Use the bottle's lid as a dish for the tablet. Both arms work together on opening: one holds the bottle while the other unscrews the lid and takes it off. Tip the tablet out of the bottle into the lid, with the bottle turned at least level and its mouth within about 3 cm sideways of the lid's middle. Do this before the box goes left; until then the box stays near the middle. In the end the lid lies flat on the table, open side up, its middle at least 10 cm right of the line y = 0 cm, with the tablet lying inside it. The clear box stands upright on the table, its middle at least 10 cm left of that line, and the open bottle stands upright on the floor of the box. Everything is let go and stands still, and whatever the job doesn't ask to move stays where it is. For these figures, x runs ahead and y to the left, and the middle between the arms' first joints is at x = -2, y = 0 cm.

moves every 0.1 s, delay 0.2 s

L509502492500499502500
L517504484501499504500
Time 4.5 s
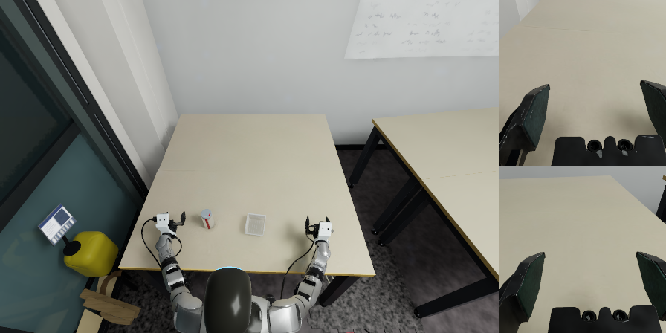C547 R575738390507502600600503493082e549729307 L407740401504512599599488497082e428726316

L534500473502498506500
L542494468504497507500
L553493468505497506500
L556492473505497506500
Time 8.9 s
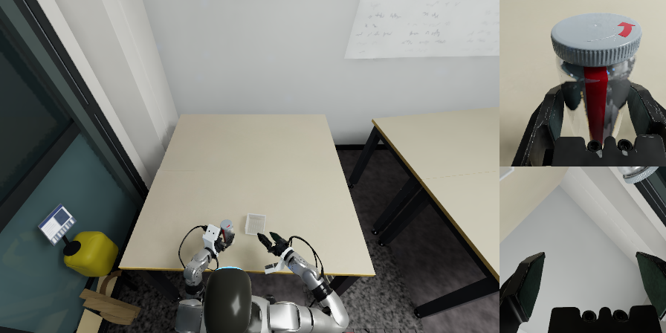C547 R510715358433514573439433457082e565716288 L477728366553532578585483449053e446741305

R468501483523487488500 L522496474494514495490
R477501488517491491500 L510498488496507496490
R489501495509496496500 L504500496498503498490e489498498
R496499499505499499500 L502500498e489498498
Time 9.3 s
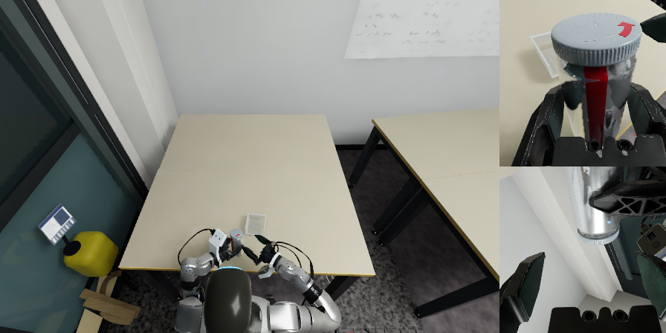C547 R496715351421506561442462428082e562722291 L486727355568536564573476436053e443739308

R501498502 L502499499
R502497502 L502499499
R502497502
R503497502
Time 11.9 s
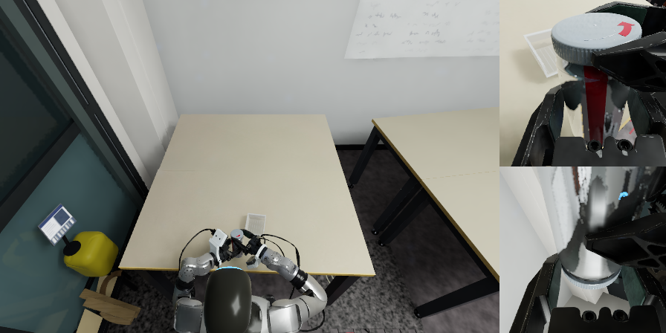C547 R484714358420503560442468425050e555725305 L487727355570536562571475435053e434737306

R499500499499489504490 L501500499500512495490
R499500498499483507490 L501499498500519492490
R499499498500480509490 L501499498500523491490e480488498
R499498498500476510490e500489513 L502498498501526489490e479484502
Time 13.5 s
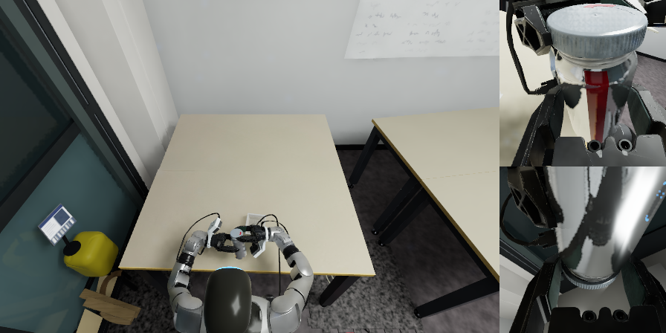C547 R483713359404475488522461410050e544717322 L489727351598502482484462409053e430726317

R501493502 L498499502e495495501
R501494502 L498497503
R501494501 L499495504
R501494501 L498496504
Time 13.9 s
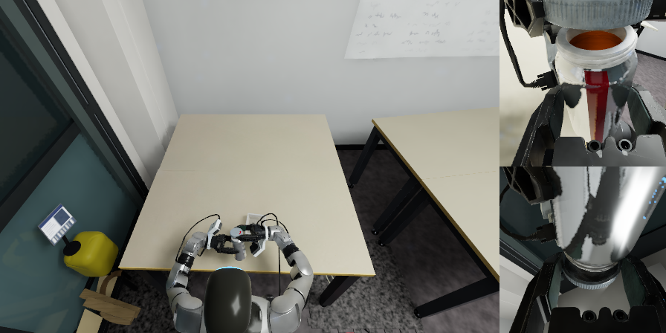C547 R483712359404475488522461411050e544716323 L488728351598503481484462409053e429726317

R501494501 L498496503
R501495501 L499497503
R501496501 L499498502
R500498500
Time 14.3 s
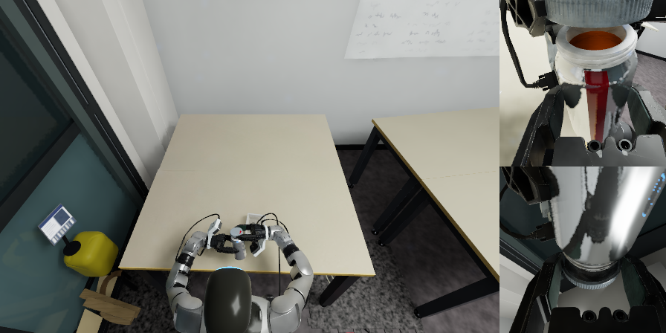C547 R484712359404474488522461411050e544716323 L488728351598503482484462409053e429726317

hold
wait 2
R512502502499500500490
R524505504
R534507506486503491490 L496500503504496502490
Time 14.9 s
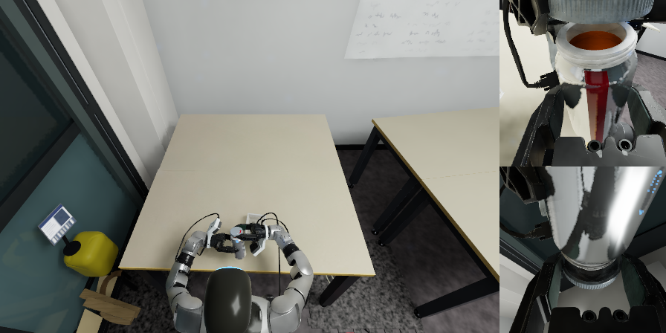C547 R484711359404473487523462410050e545715322 L488727352598503483485463408053e429725317

R537508506474505483490 L493499506509493504490
R533507503464506477490 L488498509517487507490
R525507500459505476490 L485498512522484509490
R523507499457506476490 L482497515525481511490
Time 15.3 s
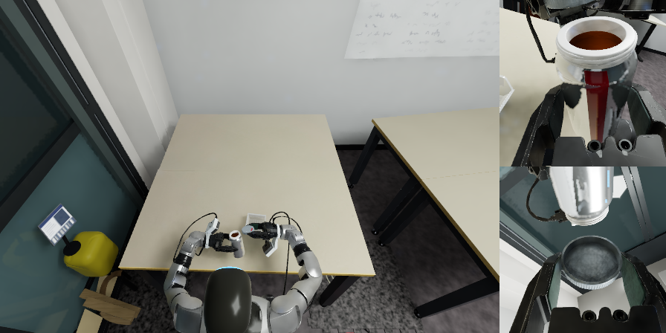C547 R496712362401485497511444418050e551710320 L486727353599506489492468406053e427725315

R524509499455507476490 L482495517527480511490
R516514500453511486490 L482495517527479512490
R510517502451515495490 L481495517528480512490
R503516502452519504490 L486494517529482513490
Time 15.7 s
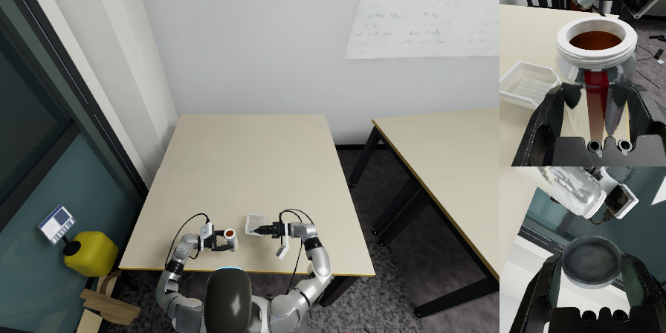C547 R504713362401513505486413453050e556700319 L480727358597518515516495401053e421725309

R499511502454520507490 L491494517529483514490
R498510503455521509490 L498495517529485516490
R498511505454522509490 L503496516529487518490
R497515506453522508490 L506497516529488519490
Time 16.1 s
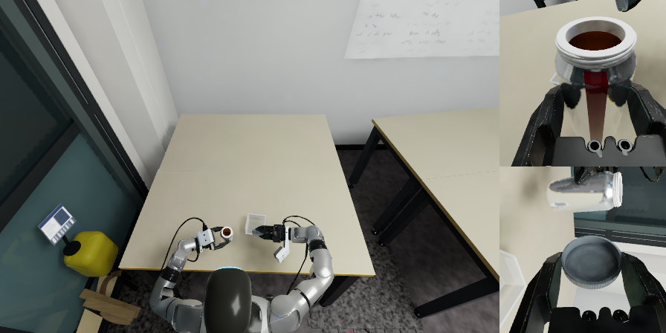C547 R506718362404520517481402509050e557699317 L476725364588523542534530411053e419725304

R498517506452523508490 L508499515528488520490
R494518505453523510490 L508498515529488520490
R491518505454523511490 L508498515528488520490
R487518504455523513490 L507498515528488520490
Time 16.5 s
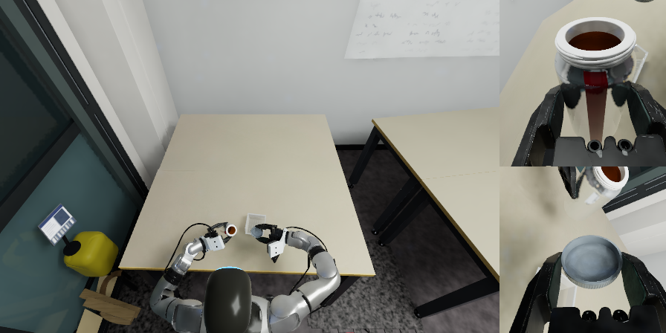C547 R504722363408523531499420560050e561696313 L477723370575522562536565433053e419725305

R487517504456523514490 L507497515528488520490
R487517503458522514490 L507498515528488520490
R487516504459521513490 L506497514528488519490
R489513502468516510490 L505498511522491516490
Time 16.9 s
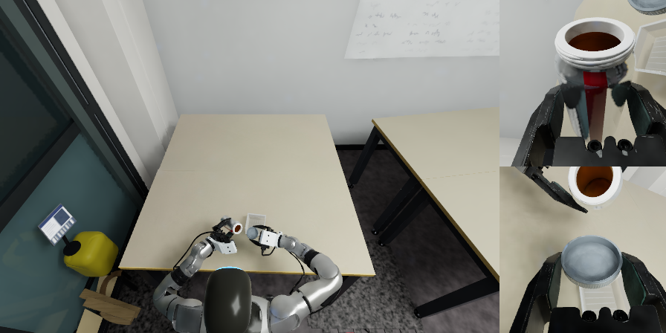C547 R499726364413527542530462587050e561694313 L480722375562515577526589463053e421726308

R492510502475513507490 L502499509517492512490
R496505502487507504490 L501499505510495507490
R498502501495503502490 L500499502506497504490
L499498501503499502490
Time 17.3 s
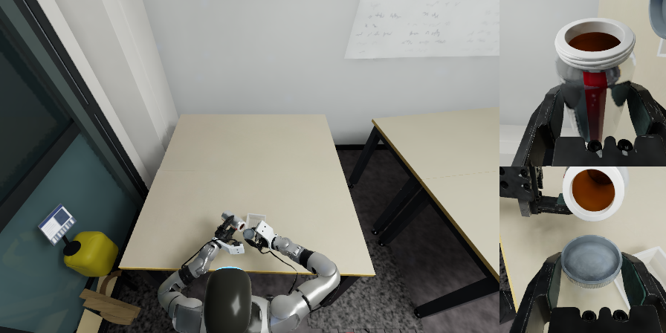C547 R495729365418534546549499587050e560694314 L482721379552505585513598487053e424727311

L499498501
L500498501
L500497500
L500498500
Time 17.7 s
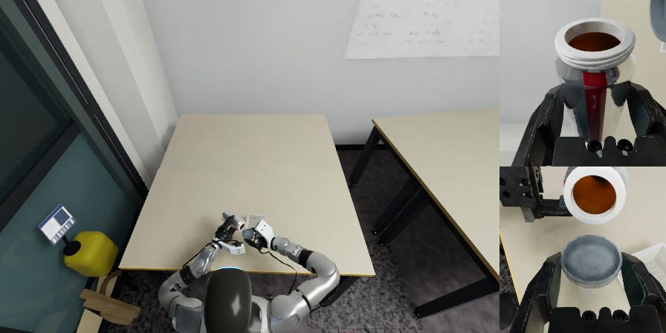C547 R495730365418534547550502586050e560694315 L482722379551504586511599489053e425727311

hold
hold
hold
hold
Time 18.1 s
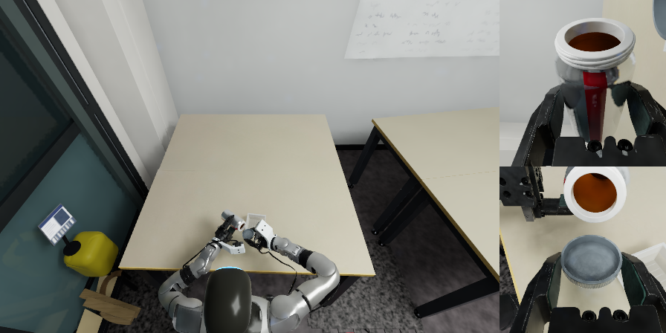C547 R495730365418533547551503586050e560694315 L482721379551503586511599490053e425727311

L502499498503498504490
L503498496506495508490
L505496493510492515490
L506496491513490519490
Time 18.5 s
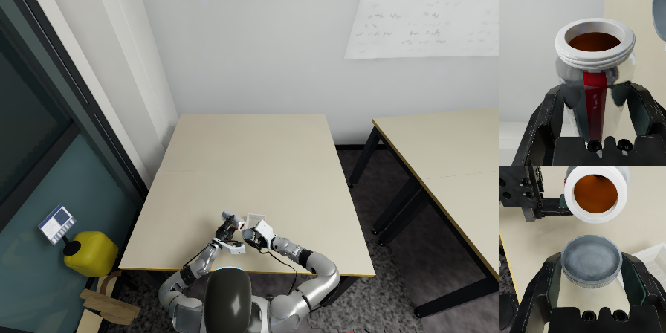C547 R495730365418533547550502586050e560694315 L482721379549502587508599493053e425727311

L507493491516493523490
L506492493518496524490
L506492494518498525490
L506493494517499524490
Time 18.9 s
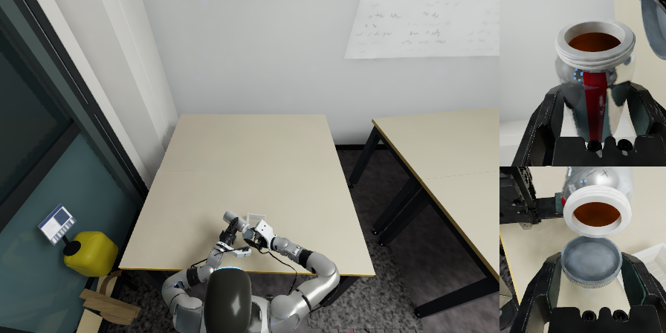C547 R495730365418533547550502586050e560694315 L485718376542498590486599509053e427726314

L505495495514499522490
L505496495512499519490
L506497495511499517490
L506497496511499516490
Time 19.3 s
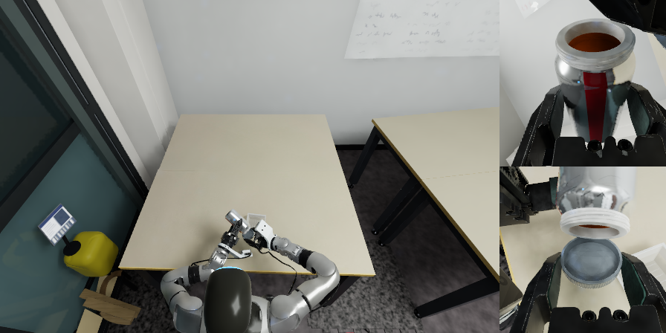C547 R495730365418533547550502586050e560694315 L488715374544491589461588528053e427723317

L505497496511499517490
L505498497511499517490
L505498496511499517490
L506499496511499516490
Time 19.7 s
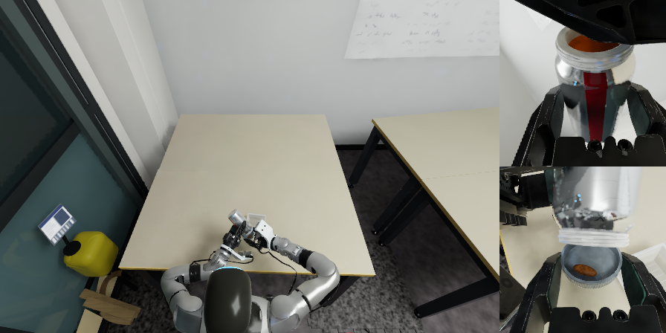C547 R495730365418533547550502586050e560694315 L490713372546487588446574539053e427721319

L505499497510499515490
L504500498509498513490
L502501499506498508490
L500501501503499504490
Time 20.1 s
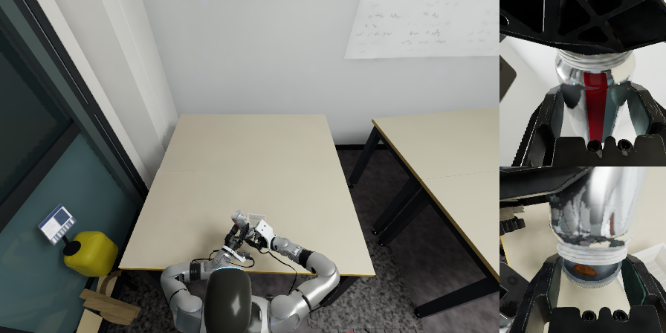C547 R495730365418533547550502586050e560694315 L493712370549485586434558548053e428719320

L498501502
L498501502
L496501504496499496490
L494501506493499491490
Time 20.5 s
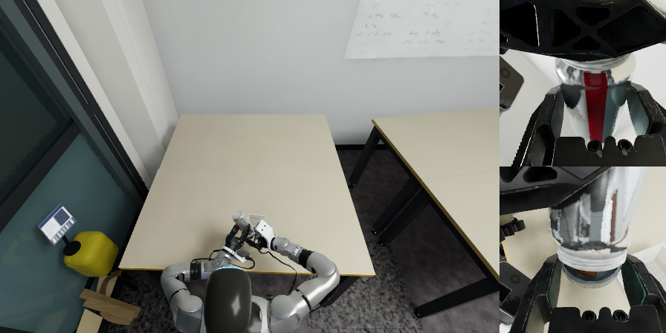C547 R495730365418533547550502586050e560694315 L493712369549483585431553550053e428718321

L489500509487499483490
L486499510484499477490
L483498511482498474490
L482498512482498474490
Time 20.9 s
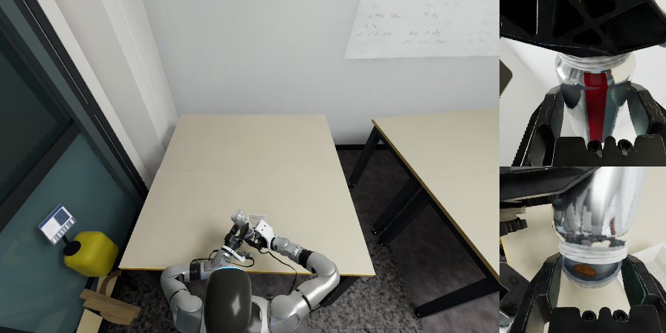C547 R495730365418533547550502586050e560694315 L492713371548486587438565544053e427719320

L485497511485499479490
L487497509489499483490
L492498506494499490490
L495498503497499495490
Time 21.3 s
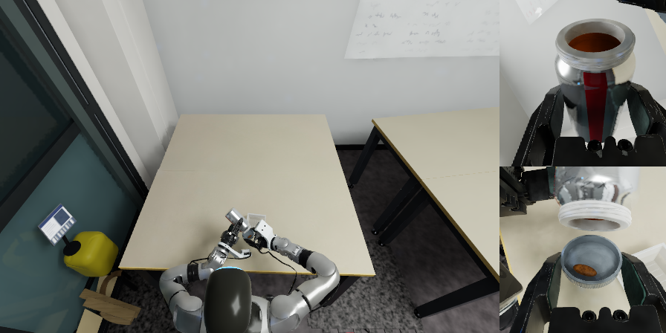C547 R495730365418533547550502586050e560694315 L487713374544492589458586529053e426720318

L497499502
L498499501
L498499501
L498499501
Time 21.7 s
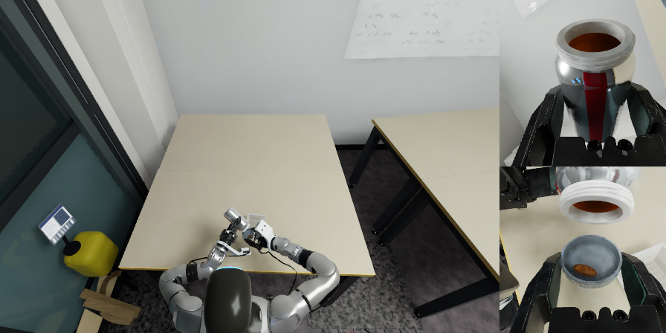C547 R495730365418533547550502586050e560694315 L486713375544493590463590525053e426721318

L498500501
hold
hold
hold
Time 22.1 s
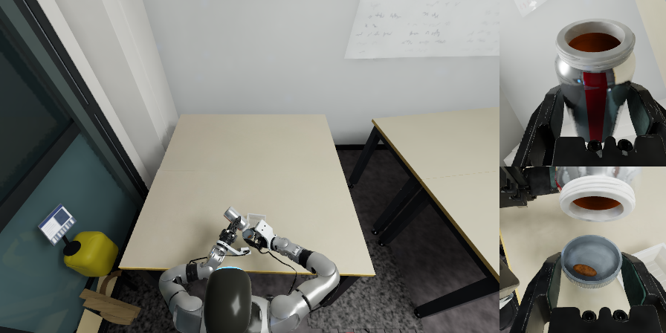C547 R495730365418533547550502586050e560694315 L486712375543492590464590525053e426721318

hold
R505503501500502500490 L493502500495501494490
R511505501500503500490 L487504499490502489490
R519509500500506500490 L478507498482503480490
R524511500500507499490 L475508496478505473490
R530515500500509499490 L471509496474506469490
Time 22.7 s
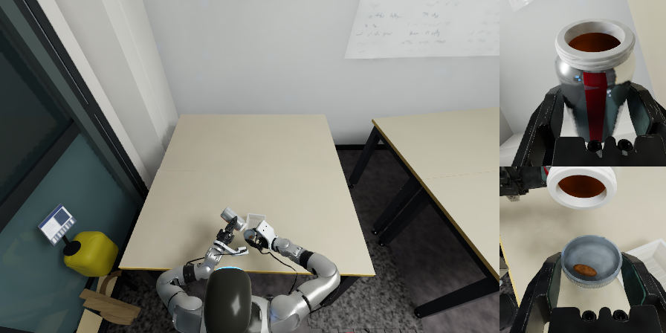C547 R497731365419533549553503585050e560695313 L482714376542496590471594517053e423721315

R533518499500509499490 L471506495474507467490
R536522500499512499490 L471503495474507466490
R537524502499513498490 L471502496475507465490
R536527503498514497490 L470502494475505465490
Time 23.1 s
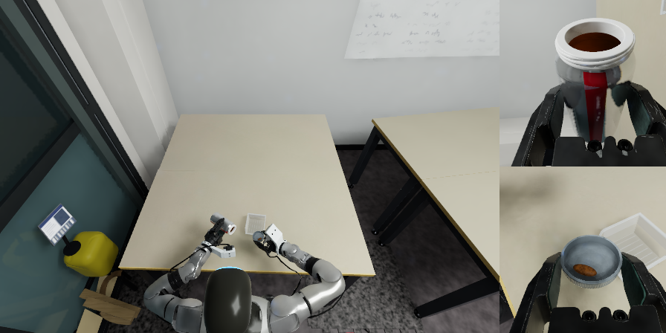C547 R507736365426534558562503578050e563696309 L470720374547510588505599486053e415719304

R536529503498514497490 L469503491475504465490
R529532502498511497490 L470505483474502465490
R522534501498509497490 L470505478474501465490
R514532500498505497490 L470504474474500466490
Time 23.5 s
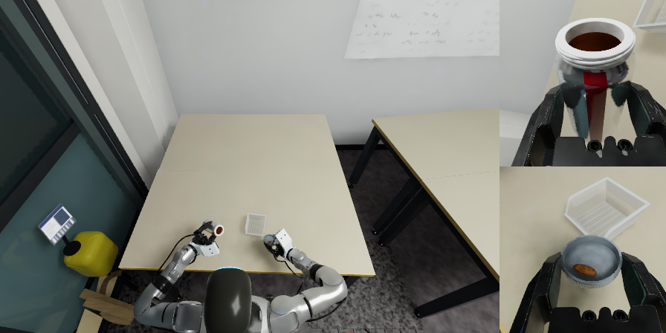C547 R519746366437538568574503567050e565699306 L458725371555519581540579454053e411717294

R510529499498504497490 L470503473475499466490
R507523499498502497490 L471503473475498467490
R506519499498502498490 L471503474476498468490
R504515498 L476500481482499474490
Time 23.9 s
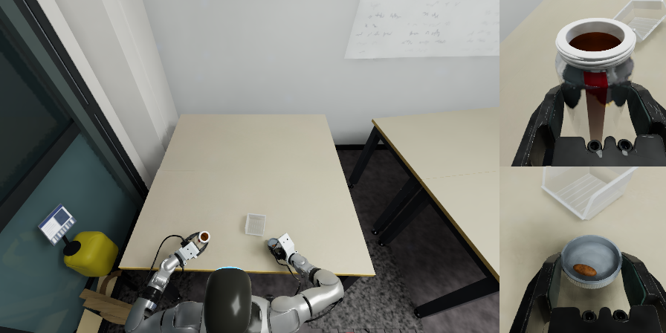C547 R523756366443540571579503562050e563705307 L448731361562524575565538434053e409715283

R503513497 L481499486486499479490
R502511497 L489498493493499488490
R501510497 L494499496496499494490
R501508497 L498498499
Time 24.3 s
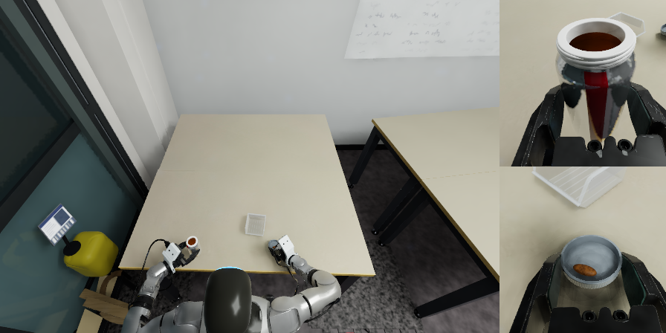C547 R524760366444541572580503560050e562708307 L440732355567522571572504431053e409713278

R501505497
R501504497
R501503497
R501503497
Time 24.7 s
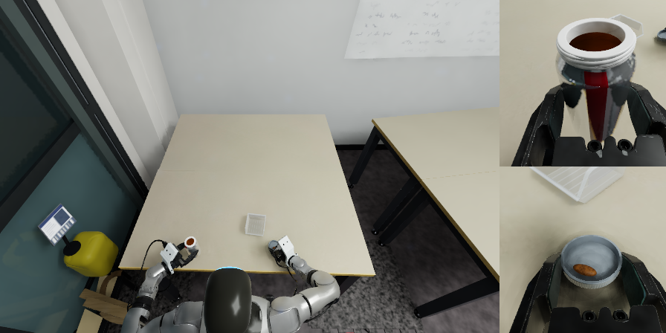C547 R524762367444541572580502560050e562709308 L439732354567521571573501431053e409713277

R501503497
R501503497
R501502498
R501501499
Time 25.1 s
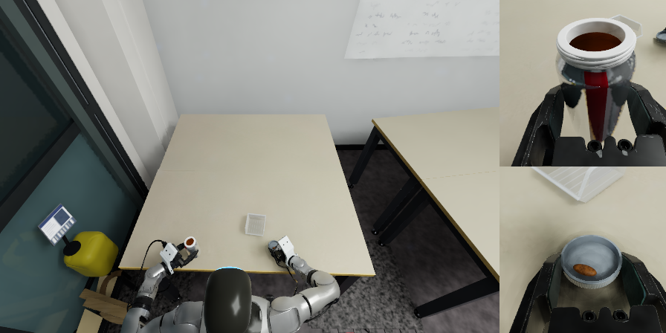C547 R524762366444541572580502560050e562709308 L439732354567521571573500431053e409713277

hold
hold
R501502499500500499514
R501502500500500499507
R500503500500500500513
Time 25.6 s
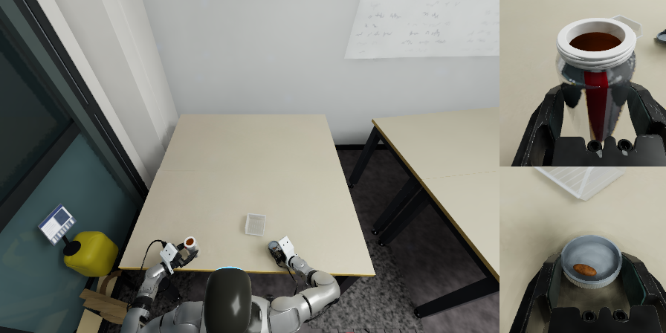C547 R524762366444542572580502560050e562709308 L439732354567521571573500431053e409713277

R500501501500500500506
R499489500500500501505
R500476499
R497468505496507501500
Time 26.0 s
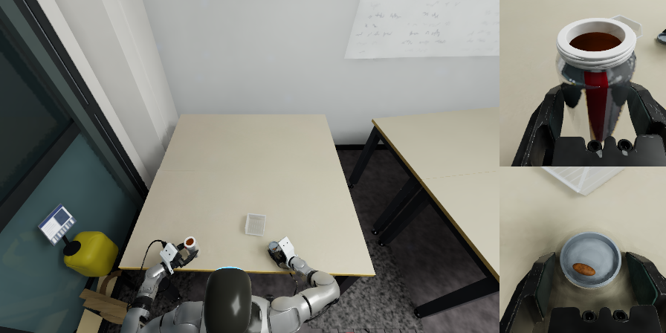C547 R525763366445543572580502561063e562709307 L439732354567521571573500431053e409713277

R491467512492514501500
R486473516487520502492
R486481517485523502492
R487485518484524502491
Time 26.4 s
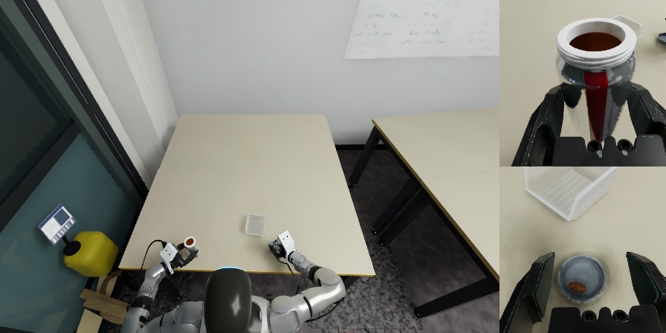C547 R525752369453546575585503552063e564701307 L439732354567521571573500431053e409713277

R487484519484524502495
R487488522484525502491
R487492524484525502493
R488494528486525502490
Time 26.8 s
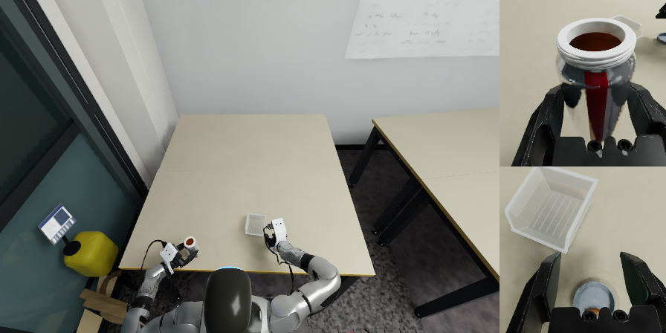C547 R520747376475560576596510525051e560699314 L439732354567521571573500431053e409713277

R491489532488524501493
R496487529492520501493
R498492520493515501500
R501493511497509501500
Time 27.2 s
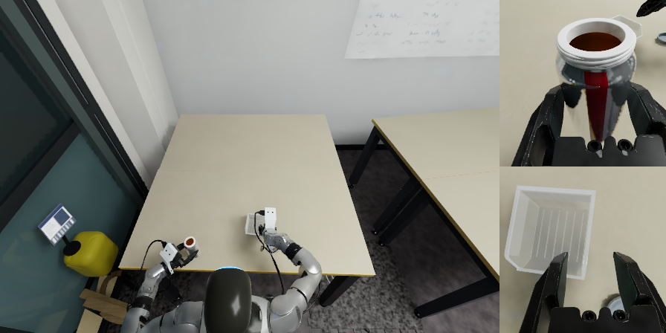C547 R514747384494573568599512496040e549709323 L439732354567521571573500431053e409713277

R498494506499503501500
R498494503
R495494502
R493493502
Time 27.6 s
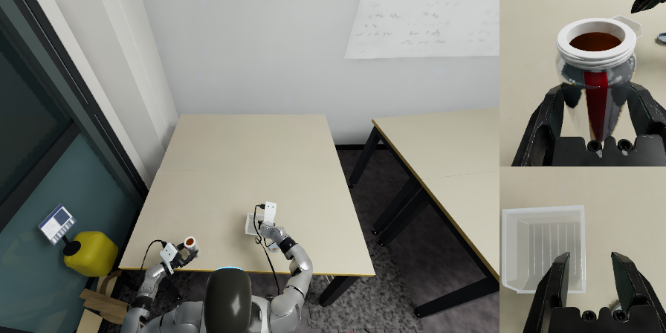C547 R516747388503577564598510483037e543710326 L439732354567521571573500431053e409713277

R493493502
R494495502
R496497501
R497498500
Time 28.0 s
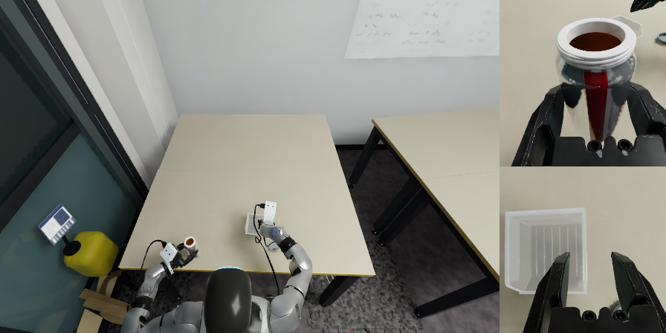C547 R516746388502576564598511484037e543709326 L439732354567521571573500431053e409713277

hold
hold
hold
hold
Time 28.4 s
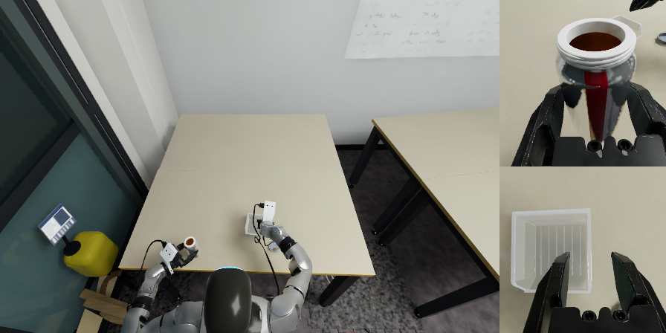C547 R515745388501576565598512485037e543709326 L439732354567521571573500431053e409713277

R499512501
R498525502
R500532506
R505532509
R506522508501502498492e487514499
